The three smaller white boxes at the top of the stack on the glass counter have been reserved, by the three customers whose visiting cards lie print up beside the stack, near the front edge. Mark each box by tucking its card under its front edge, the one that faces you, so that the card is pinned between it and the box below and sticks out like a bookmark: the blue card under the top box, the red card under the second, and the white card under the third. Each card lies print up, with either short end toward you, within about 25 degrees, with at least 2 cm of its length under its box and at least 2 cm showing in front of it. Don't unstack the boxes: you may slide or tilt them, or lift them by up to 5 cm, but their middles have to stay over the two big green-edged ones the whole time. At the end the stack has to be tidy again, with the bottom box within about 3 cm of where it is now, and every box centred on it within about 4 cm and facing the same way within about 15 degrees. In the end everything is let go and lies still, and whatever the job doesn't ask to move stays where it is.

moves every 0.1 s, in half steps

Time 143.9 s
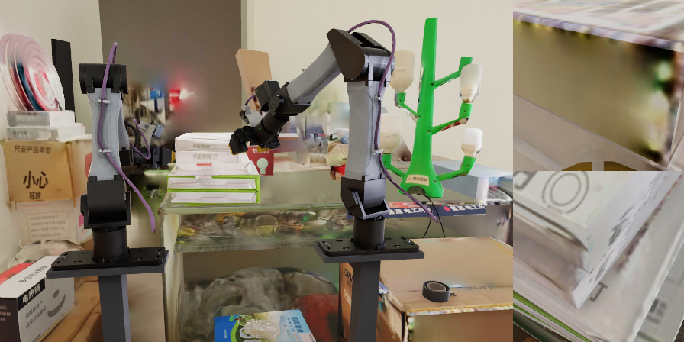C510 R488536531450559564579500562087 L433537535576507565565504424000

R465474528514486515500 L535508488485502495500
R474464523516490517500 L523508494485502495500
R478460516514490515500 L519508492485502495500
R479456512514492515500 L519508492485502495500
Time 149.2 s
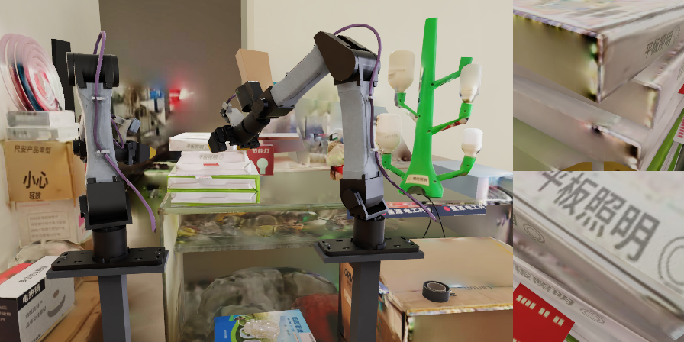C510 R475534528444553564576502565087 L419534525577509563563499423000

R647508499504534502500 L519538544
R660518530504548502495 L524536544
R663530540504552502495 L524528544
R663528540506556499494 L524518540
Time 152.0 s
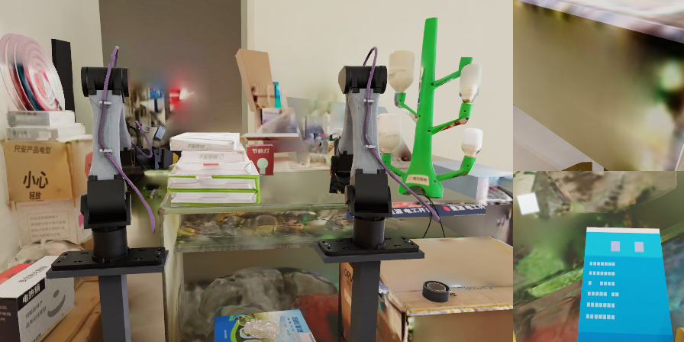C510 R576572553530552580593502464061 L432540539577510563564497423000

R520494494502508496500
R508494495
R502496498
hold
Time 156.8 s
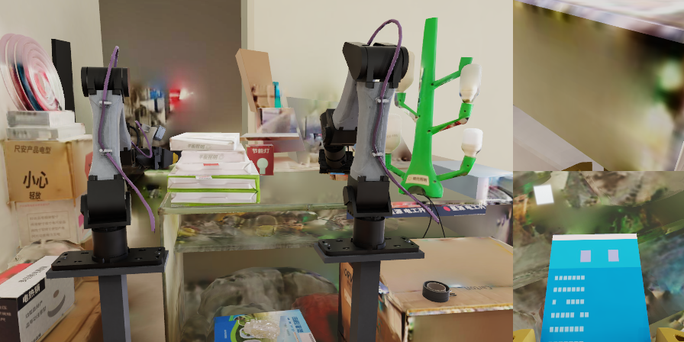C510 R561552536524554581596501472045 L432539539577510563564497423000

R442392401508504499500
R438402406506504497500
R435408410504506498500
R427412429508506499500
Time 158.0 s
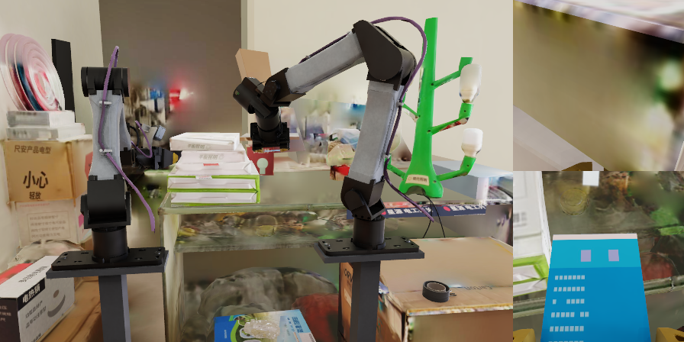C510 R506531511508557582600495493045 L432539539577510563564497423000

R399436494519504510500
R397434494519502510500 L500490500
R397436494519502510500 L502482502
R397438492517500510500 L502474502
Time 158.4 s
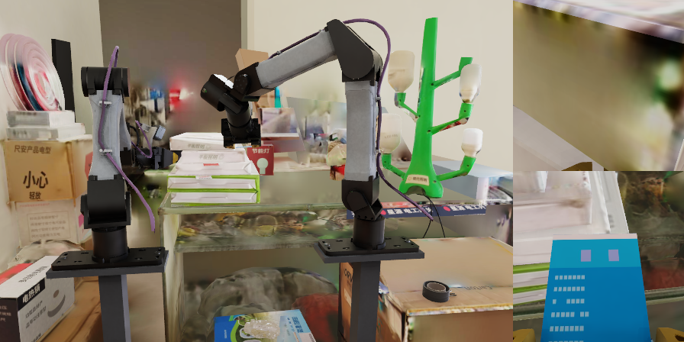C510 R489529509504556582600496498045 L432539539577510564564498423000

R397438492517500510500 L502466502
R395438492517500508500 L502464502
R395438490517498508500 L504466502
R399450494515498509500 L504472502
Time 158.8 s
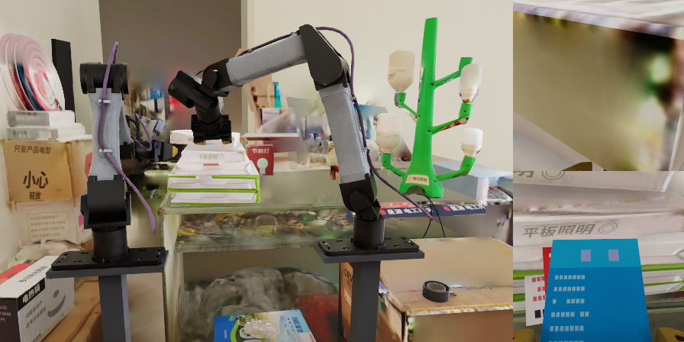C510 R466526507498556583600498504045 L432533540576509564564500423000

R407460499515498507500 L506474501
R441486516515502507500 L504484502494500499500
R469506527515504507500 L504490500494500499500
R491512533515506507500 L504498500494500499500
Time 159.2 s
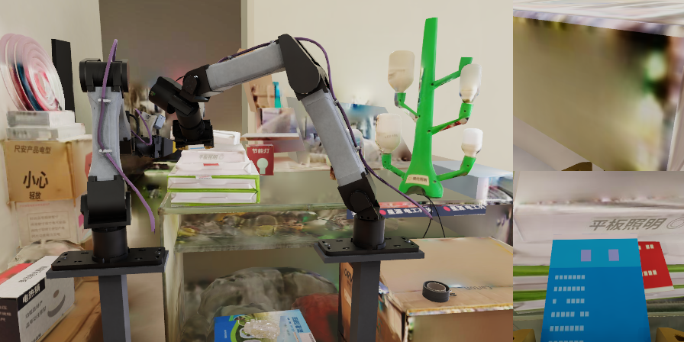C510 R456530508496556583600496507045 L432531540577509564564500423000

R494514537515504511500 L504500500494502499500
R497504532515504511500
R499488526513504511500 L504498500
R494472519513504511500
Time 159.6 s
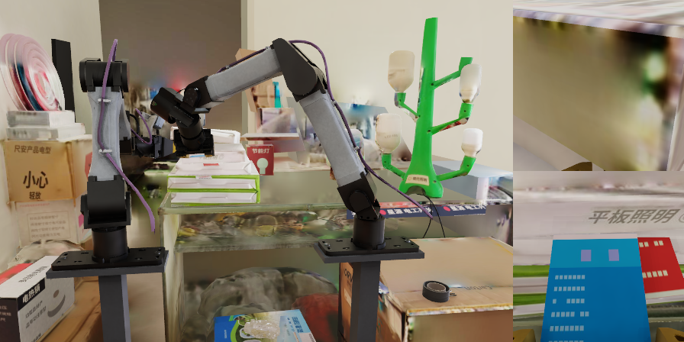C510 R456535510497555583600496507045 L432531540577509564564498423000

R493466513513504511500
R495468513513504511500
R495466513513504511500
R499468510511504509500
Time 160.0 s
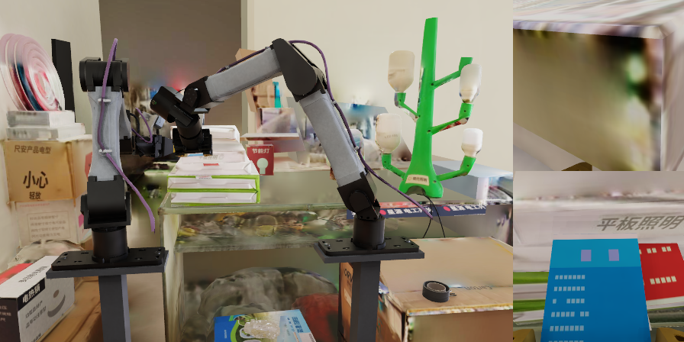C510 R454534511495554584600498507045 L433531540577510563564497423000

R503474508511504505500
R507478505508504503500
R506482503504502504500
R506486501
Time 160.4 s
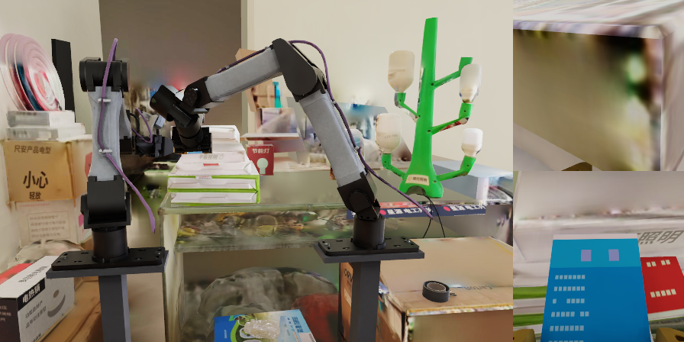C510 R454533512495551586600500506045 L433531540577510563564497423000

R506488499
R506488499
R504488500
R502488500
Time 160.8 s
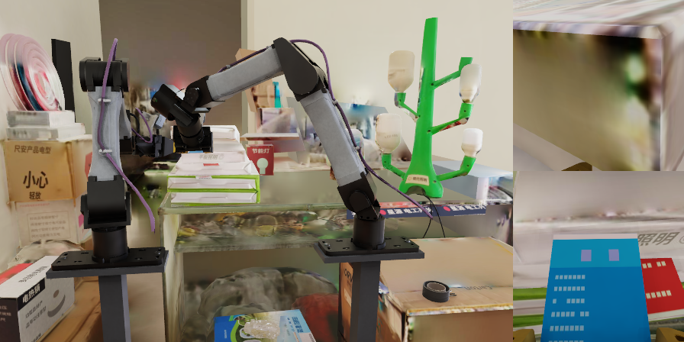C510 R455532512495551586600500506045 L433531540577510563564498423000

R500492500
hold
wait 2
R501502506
R501504514
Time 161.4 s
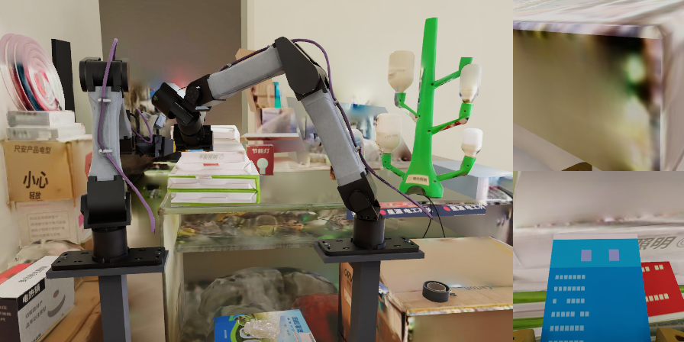C510 R455531513495550586600500505045 L433531540577510563564498423000

R500506520
R496508522
R492514521
R486518520
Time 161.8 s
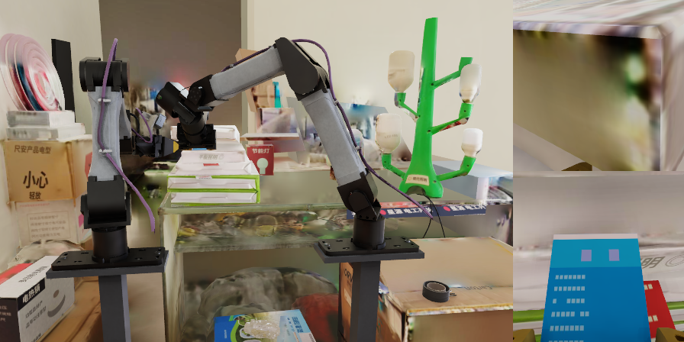C510 R457531516497550587600500504045 L433531540577510563564498423000

R484520524
R483522528496494500500
R480524540496494500500
R477524547496494500500
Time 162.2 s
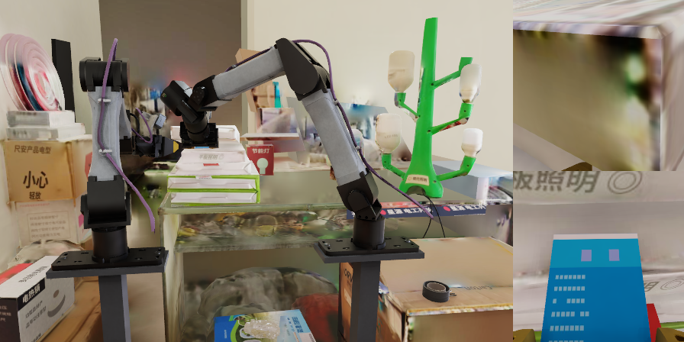C510 R458530520497549587600500503045 L433531540577510563564498423000

R471526549496494500500
R468530545496494500500
R467532527496492498500
R469534513494492499500
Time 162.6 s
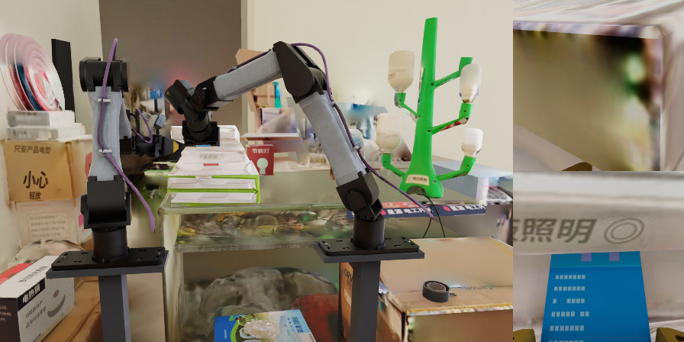C510 R458530527497549587600500503045 L433531540577510563564498423000

R468530505494494501500
R470530505494494501500
R472532505496494500500
R474536503494494499500
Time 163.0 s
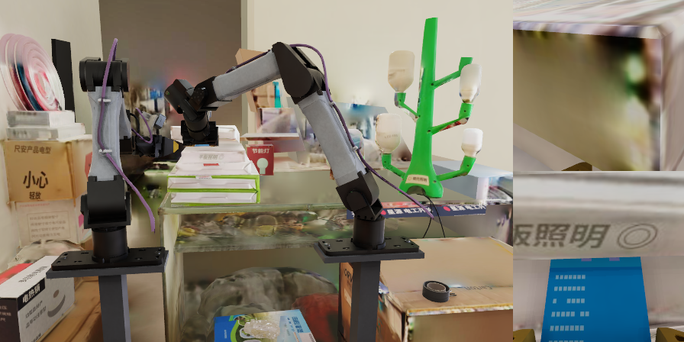C510 R457529528496549587600500504045 L433531540577510563564498423000

R480532502496496498500
R486518499
R492502499
R494494499
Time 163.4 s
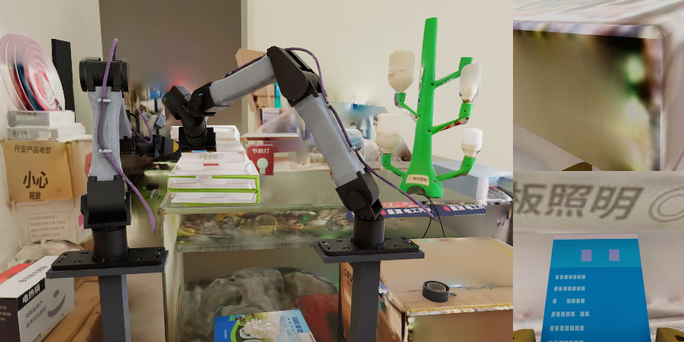C510 R455534528496551586600499506045 L433531540577510563564498423000

R496494500
hold
hold
hold
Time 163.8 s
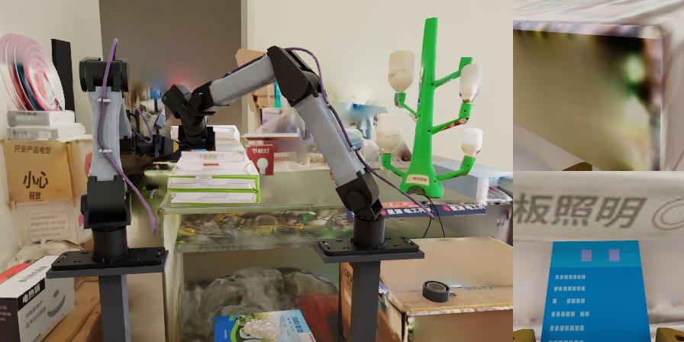C510 R455533528495550586600500506045 L433531540577510563564498423000

hold
L500512498
L498524498
L498536498
L498550496
L497566494494500499500
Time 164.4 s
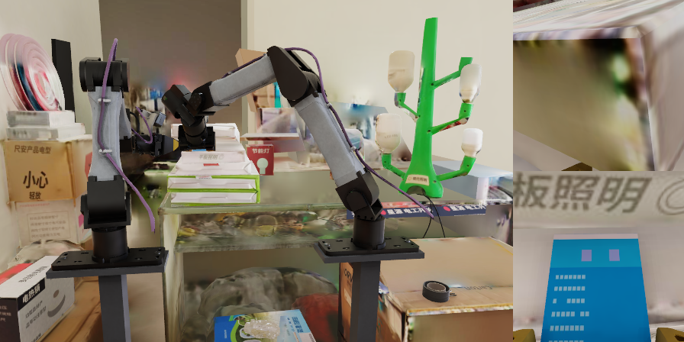C510 R455533528495550586600500506045 L433529541577508564564502423000

L495582492490500497500
L497580492487500495500
L497570490485500495500
R502502500500500500522 L497556490487500495500
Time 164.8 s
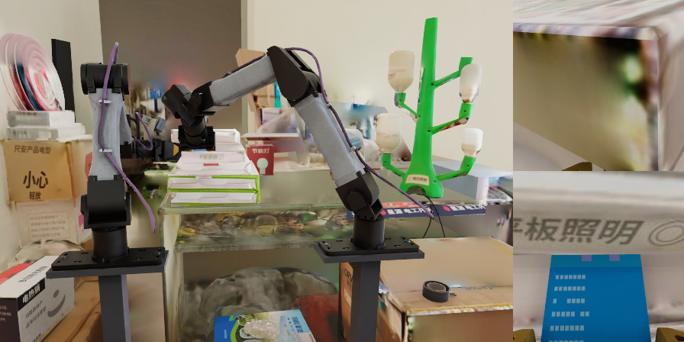C510 R455533528495550586600500506049 L432533541577507564564503423000

R502500500500500500522 L497552490487500495500
R502502500500500500513 L497552490487500495500
L497554490485498495500
L499550492485500495500
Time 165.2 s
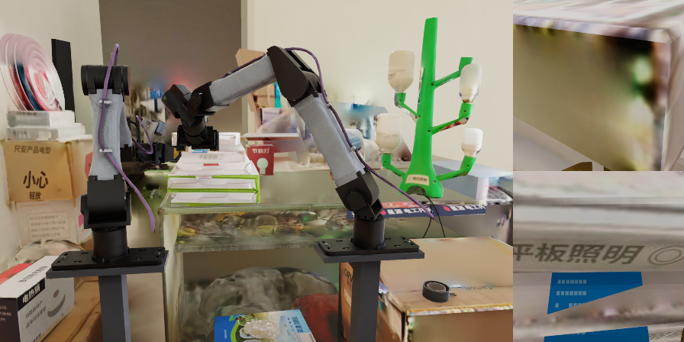C510 R454533528495550586600500506066 L433536540577508563564501423000

L500532496490500497500
R503500468 L480512484
R506498437 L463504470
R522488417 L454492466
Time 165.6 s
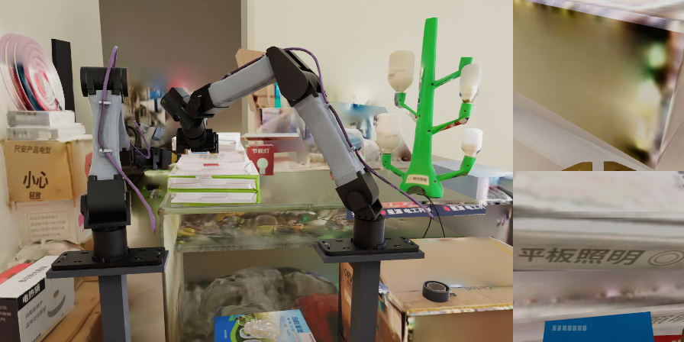C510 R454536525495551586600498507066 L430540538577509563563498423000

R535466404 L455478470
R549440423503504506500 L475456486
R557430446505508508500 L490444499
R549448471505510506500 L499444512
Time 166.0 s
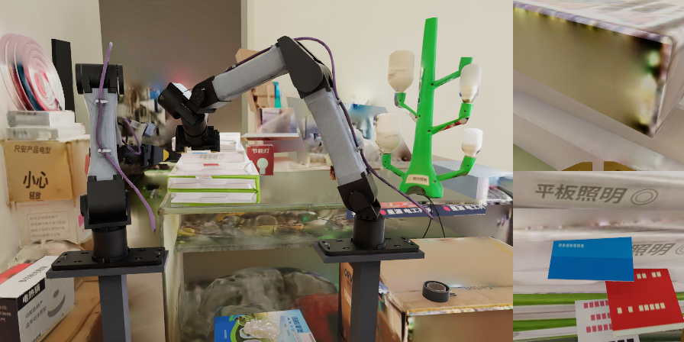C510 R457532514493551586600501508066 L426536536577508563564499423000

R538472482502508500500 L502444522
R527486485502506498500 L512456523
R525488485 L521470524
R523488486 L536480517
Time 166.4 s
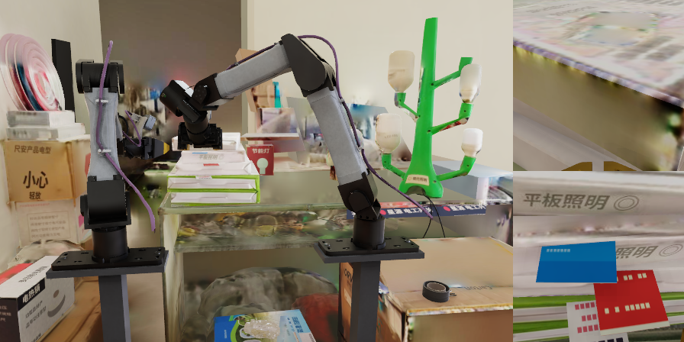C510 R459531514494551586600501507066 L427531539578508562562500422000

R521486486 L543484512494496499500
R517484488 L542486502494494499500
R513482493 L543484492496494500500
R508488497 L549484483
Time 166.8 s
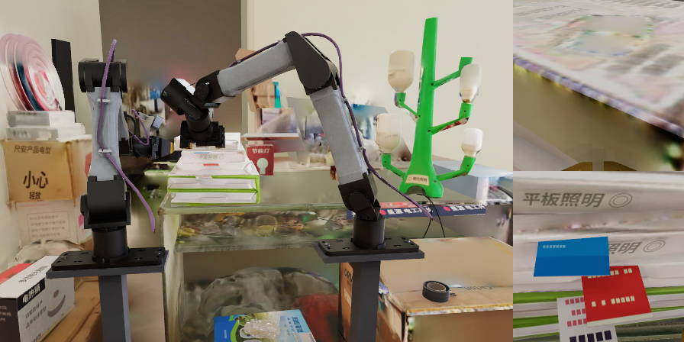C510 R461529512495550586600500505066 L432531539577509563563499423000

R504498500 L552486481
R500504500 L541488488
R498506500 L525488493
R498504500 L485480473
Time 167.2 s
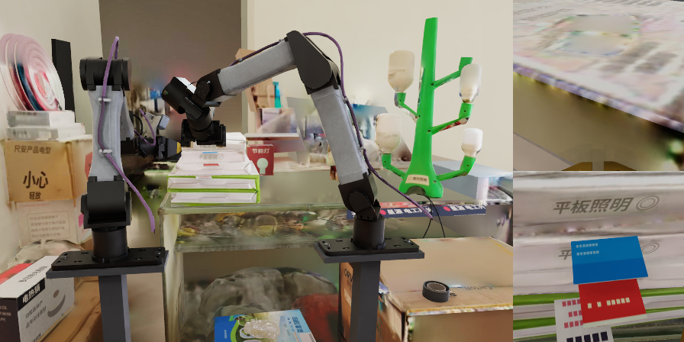C510 R461528512496550587600500505066 L436531537578509562563499422000

R498504500 L453472448
R498504500 L433468432
R498504500 L420468428
R498504500 L439484438
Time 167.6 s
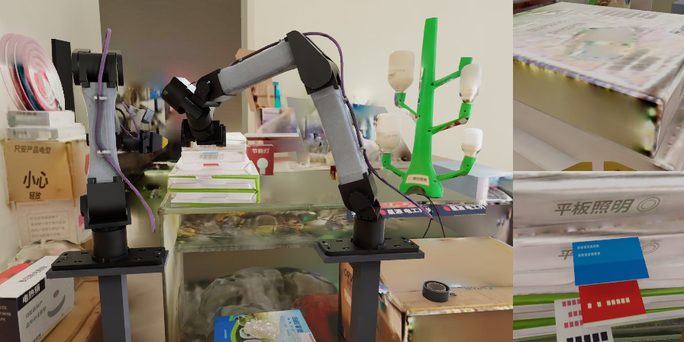C510 R461528512496550587600500505066 L425525530576508565565502424000

R498504500 L462496445490504497500
R498504500 L486504461489504495500
R498504500 L497506472489504495500
R498504500 L502506482492502497500
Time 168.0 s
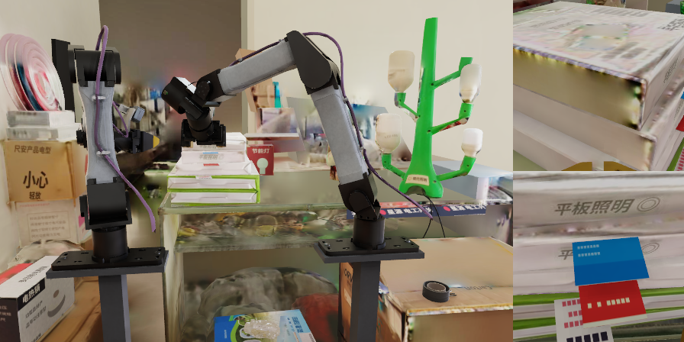C510 R461528512496550587600500505066 L422525525577508564564501423000

R498504500 L503504486492500497500
R498504500 L501502488492500499500
R498504500 L501502488492500499500
R498504500 L499502490494500499500
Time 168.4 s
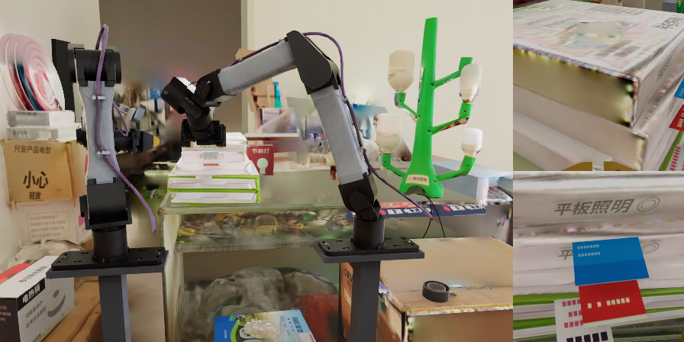C510 R461528512496550587600500505066 L422525524577509563563500423000

L497502494
L500504496
L500504498
hold
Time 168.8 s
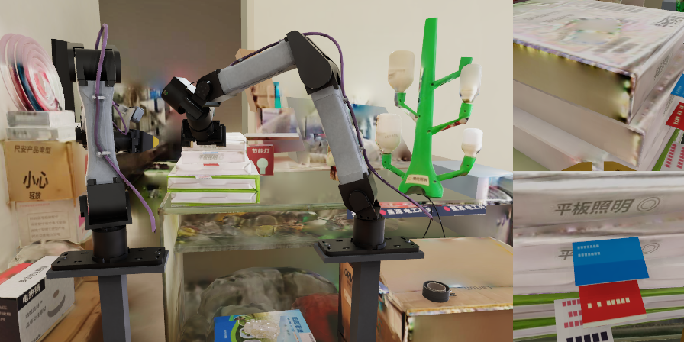C510 R461528512496550587600500505066 L422525524577509563563498423000

hold
hold
hold
L491496493500500500530
L482494486500500500530
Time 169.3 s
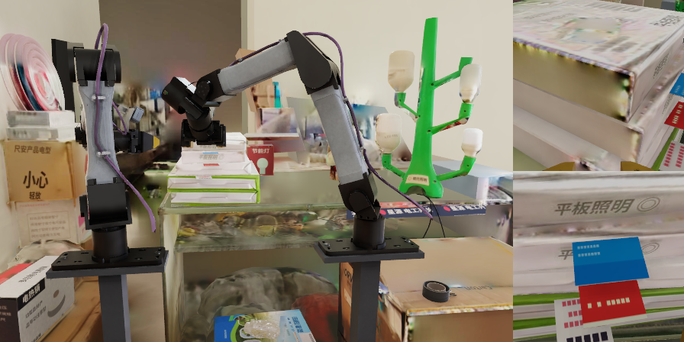C510 R461528512496550587600500505066 L422525524577509563563498423013

L478492482500500500539
L480494482500500500523
L486496485500502500526
L491496487500502500515
